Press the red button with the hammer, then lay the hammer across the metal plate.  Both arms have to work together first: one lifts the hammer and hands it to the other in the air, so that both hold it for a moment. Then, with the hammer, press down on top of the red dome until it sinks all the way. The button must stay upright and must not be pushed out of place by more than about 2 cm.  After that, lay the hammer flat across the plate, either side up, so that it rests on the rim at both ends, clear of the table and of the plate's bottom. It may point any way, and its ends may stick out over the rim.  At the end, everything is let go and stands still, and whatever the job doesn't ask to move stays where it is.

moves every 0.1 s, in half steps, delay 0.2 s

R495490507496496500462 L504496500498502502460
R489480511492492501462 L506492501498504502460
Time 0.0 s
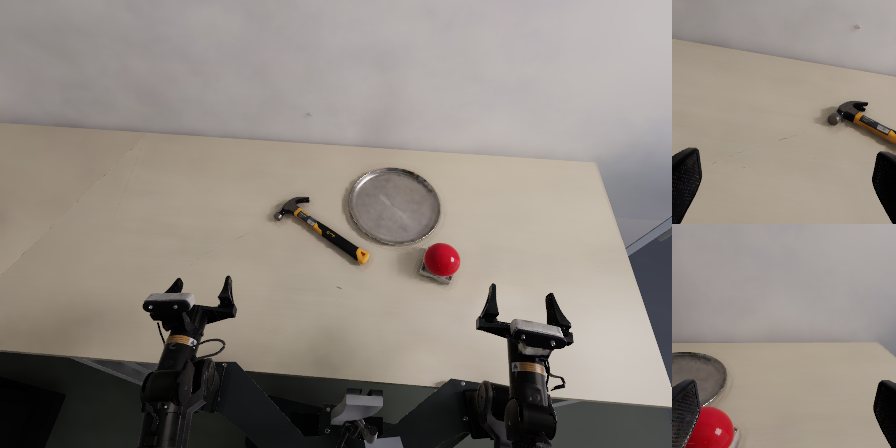C560 R591679319520506598598496480100 L434696332504529596599488499100

R479460528484486500476 L514484503494510505460
R470446541480480500495 L520474504493514507478
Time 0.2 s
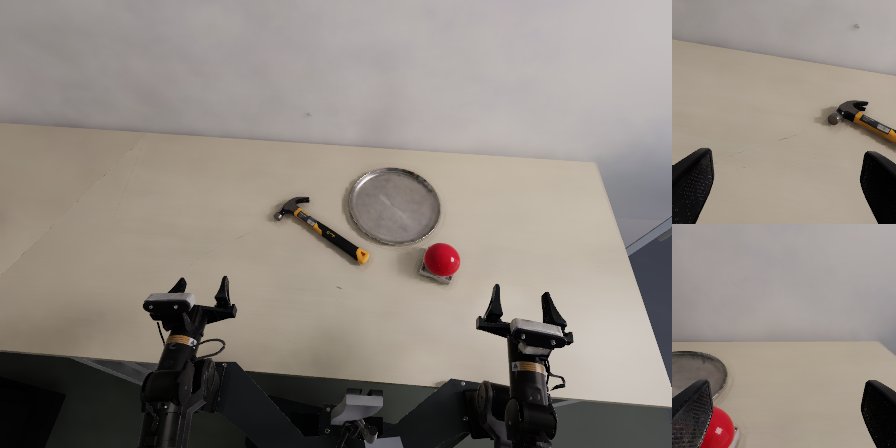C560 R591679320519507598598496482066 L434696331505529596599490498066

R472452539482482500500 L520472504495514507491
R468458545482482498500 L521472506495514509500
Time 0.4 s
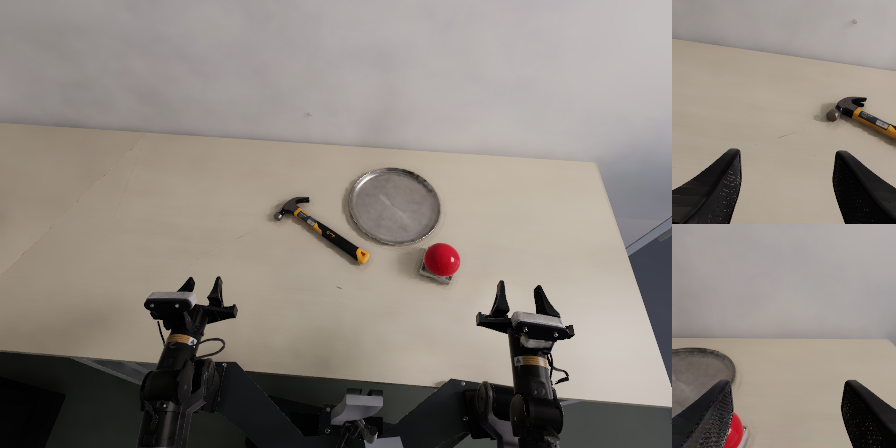C560 R588675323513513598599496487061 L435695332507531595599490496045

R465464556478480496500 L521474506493514509500
R462464560478478496500 L523472508493514509500
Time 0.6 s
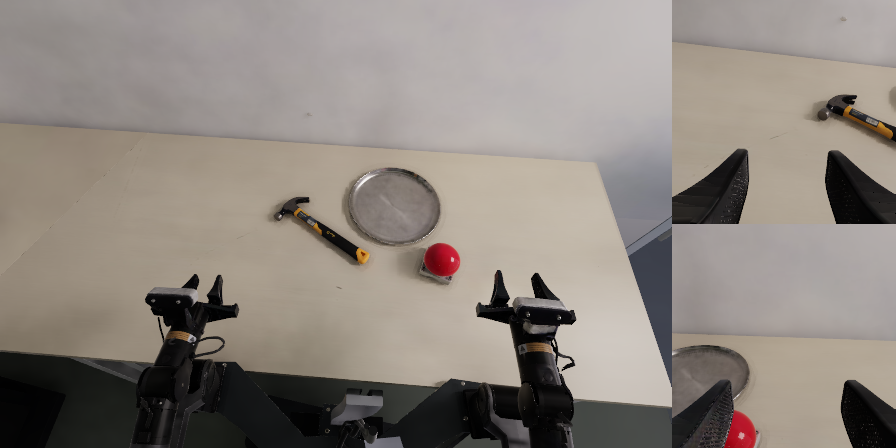C560 R587671325510516598600496491061 L436693332509532594599492493044

R458468564480478496500 L525470508495514509500
R454476569480478496500 L527472507495516507500
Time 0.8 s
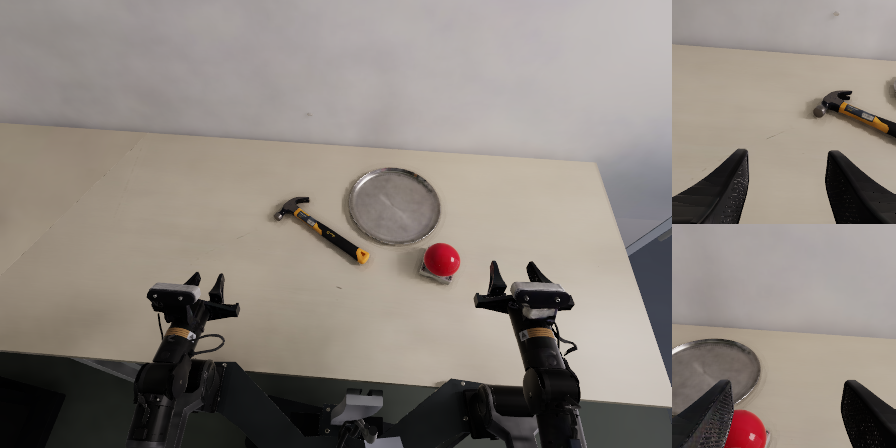C560 R583668331503524597600494499061 L438691332512535593599496488044

R451480571480478496500 L527472509495516507500
R467488549486484497500 L521478506496512504500
